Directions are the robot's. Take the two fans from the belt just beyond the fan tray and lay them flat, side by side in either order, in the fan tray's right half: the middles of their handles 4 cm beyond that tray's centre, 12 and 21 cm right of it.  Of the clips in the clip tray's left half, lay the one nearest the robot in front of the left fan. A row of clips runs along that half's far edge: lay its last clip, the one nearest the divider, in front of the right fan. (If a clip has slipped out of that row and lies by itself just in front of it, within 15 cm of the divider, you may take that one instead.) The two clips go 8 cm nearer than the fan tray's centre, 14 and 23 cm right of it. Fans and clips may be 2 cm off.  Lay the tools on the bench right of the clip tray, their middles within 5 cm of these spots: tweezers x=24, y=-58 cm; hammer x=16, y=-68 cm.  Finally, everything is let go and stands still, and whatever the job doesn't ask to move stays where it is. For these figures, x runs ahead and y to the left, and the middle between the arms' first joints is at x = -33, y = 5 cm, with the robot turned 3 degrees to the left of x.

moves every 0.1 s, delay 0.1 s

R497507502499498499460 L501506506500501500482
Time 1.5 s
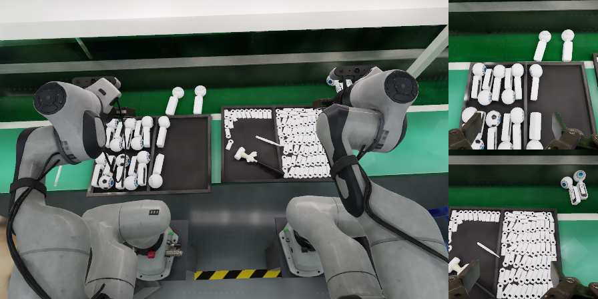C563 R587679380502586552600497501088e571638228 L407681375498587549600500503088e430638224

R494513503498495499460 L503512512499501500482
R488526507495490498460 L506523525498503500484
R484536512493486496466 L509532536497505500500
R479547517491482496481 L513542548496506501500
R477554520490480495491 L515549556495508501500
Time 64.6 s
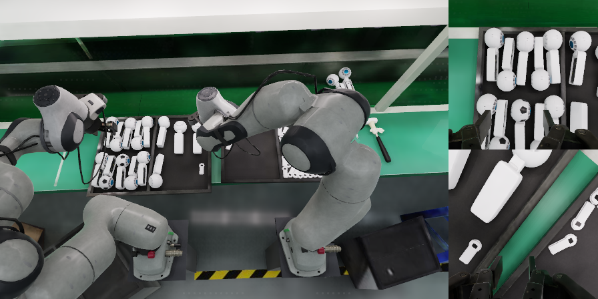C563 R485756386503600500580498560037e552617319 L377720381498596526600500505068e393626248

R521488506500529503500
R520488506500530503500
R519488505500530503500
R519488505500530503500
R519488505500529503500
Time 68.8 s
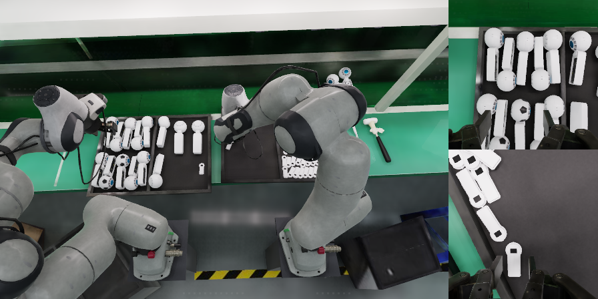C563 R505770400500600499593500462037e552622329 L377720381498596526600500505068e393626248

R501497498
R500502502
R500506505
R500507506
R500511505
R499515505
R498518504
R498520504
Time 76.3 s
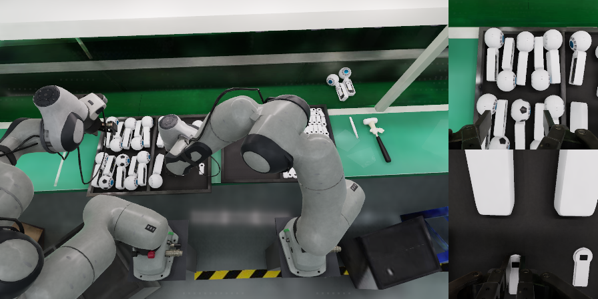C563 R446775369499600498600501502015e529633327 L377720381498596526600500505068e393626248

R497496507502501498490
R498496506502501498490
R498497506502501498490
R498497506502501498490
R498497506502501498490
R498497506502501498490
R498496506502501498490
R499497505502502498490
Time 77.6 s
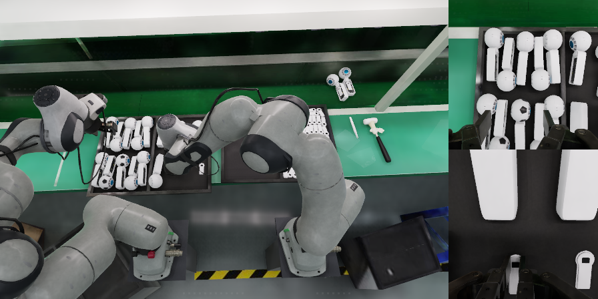C563 R445774370499600500600501501015e529634327 L377720381498596526600500505068e393626248

hold
hold
hold
hold
hold
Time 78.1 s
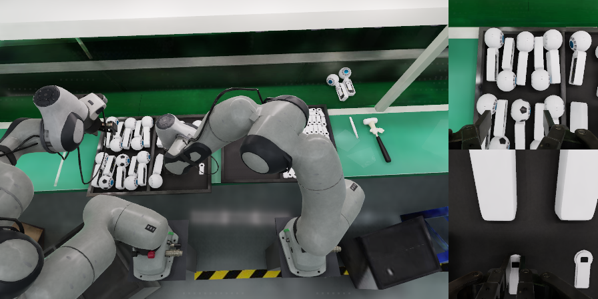C563 R445774370500600500600500500015e529634327 L377720381498596526600500505068e393626248

R500502500
R500504500
R500506500
R499508500
R499506501500500501521
R498504501500500501521
R497502501500500501521
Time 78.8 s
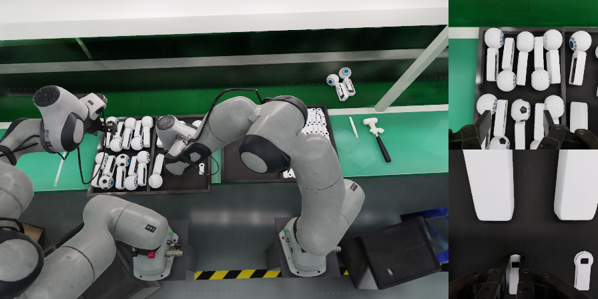C563 R446776370501600499600499500020e528635328 L377720381498596526600500505068e393626248

R497500501501500502512
R497500501
R498500501
R498500501
R498500501
R498500501
R498500501
hold
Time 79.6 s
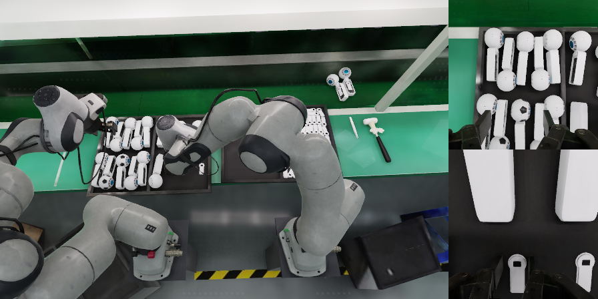C563 R446776371501600500600499500036e528635328 L377720381498596526600500505068e393626248

R500492499
R501483498
R502465498
R502446498
R510428497
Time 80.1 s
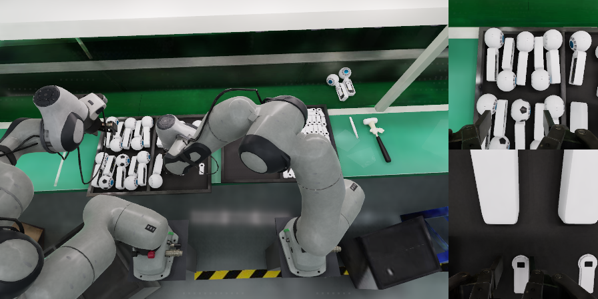C563 R444774372499600501600501500036e529633327 L377720381498596526600500505068e393626248

R519416495
R538420493499500499500
R556429491499500499500
R573446490500499500500
R584459489500499500500
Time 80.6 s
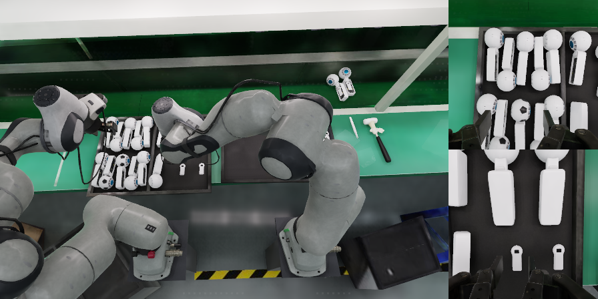C563 R450749375500600505600500499036e540622318 L377720381498596526600500505068e393626248

R589467488501498500500
R589469489502498501500
R586469490503499502500
R585469490504499502500
R584469490504499503500
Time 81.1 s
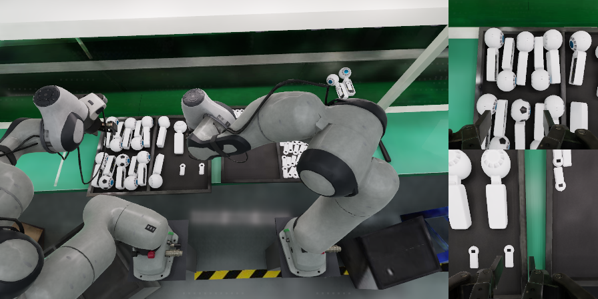C563 R476740377502600509600498500036e556612307 L377720381498596526600500505068e393626248

R583469490504499503500
R582469491505499503500
R581469491505499503500
R581470491505498502500
R582470492505498502500
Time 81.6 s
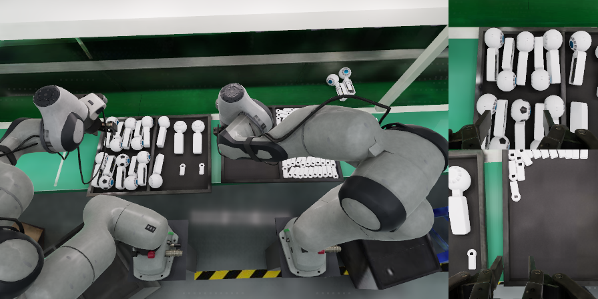C563 R506729379502599515600499499036e574609287 L377720381498596526600500505068e393626248

R583470492506498501500
R584470492506498500500
R584471491506498500500
R583471491506498500500
R582472491506498500500
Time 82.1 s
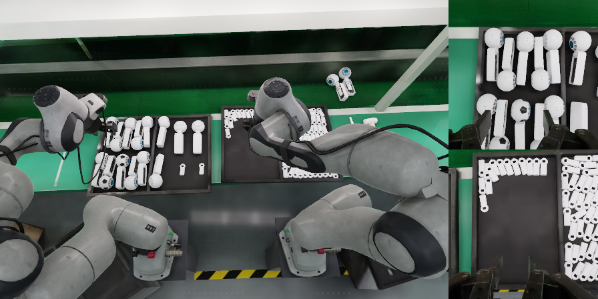C563 R534720381500598522600500498036e588613268 L377720381498596526600500505068e393626248

R581472491506498499500
R580473491506498499500
R579473491506497499500
R574475490506497500500
R569476490506497500500
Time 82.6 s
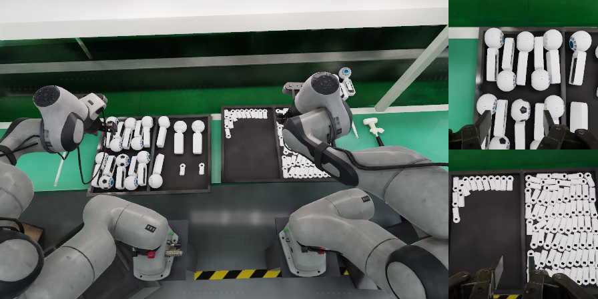C563 R563711384500596529600500498036e593621251 L377720381498596526600500505068e393626248

R555481489505498500500
R544484489504498499500
R526490489502497499500
R513494489501497499500
R506496490500497499500
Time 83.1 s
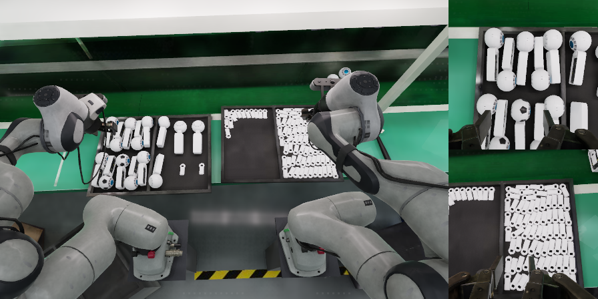C563 R581705384500594534600501498036e593626243 L377720381498596526600500505068e393626248

R503497490
R503497490
R503497490
R503497490
R503497490
R503496491
R502496493
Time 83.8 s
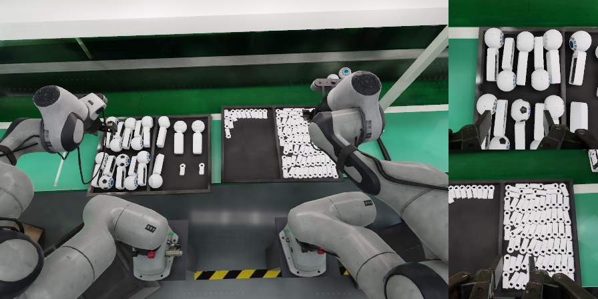C563 R582705383500594534600500499036e593627242 L377720381498596526600500505068e393626248

R501498495
R499500497
R499501497
R499502498
R499502498
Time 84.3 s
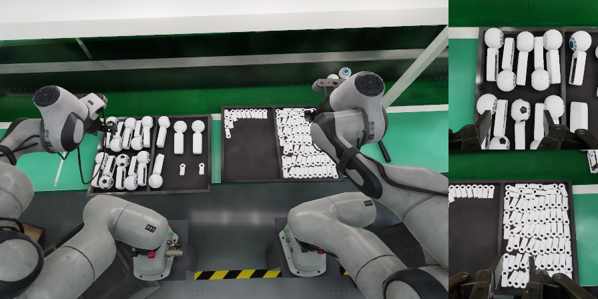C563 R582704382500594534600500500036e593629240 L377720381498596526600500505068e393626248

R499502498
R499501498
R499501498
hold
hold
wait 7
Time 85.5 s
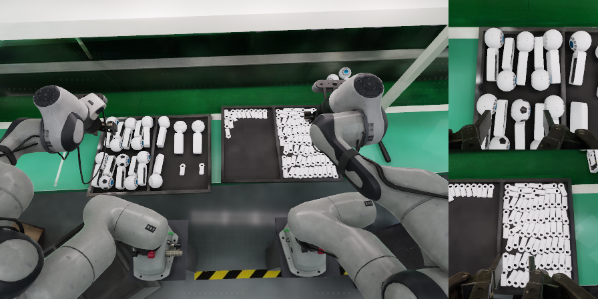C563 R582704382500594534600500500036e592629239 L377720381498596526600500505068e393626248

hold
hold
hold
hold
hold
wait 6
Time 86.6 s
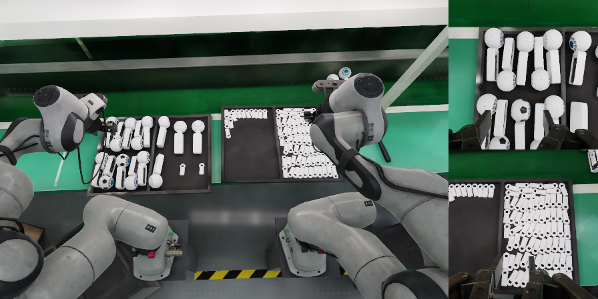C563 R582704382500594534600500500036e592629239 L377720381498596526600500505068e393626248

done
